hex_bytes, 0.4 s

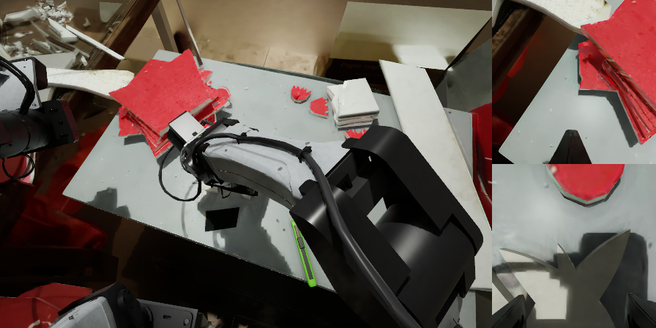R -50 541 267, 12 93 34, 96 -2 -28, 66. L -349 363 297, -16 72 68, 97 0 23, 0. Camera 566, -6 87 48, 100 7 0

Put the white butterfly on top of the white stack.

7EE7F384A80080080054F800800800800800800FFF
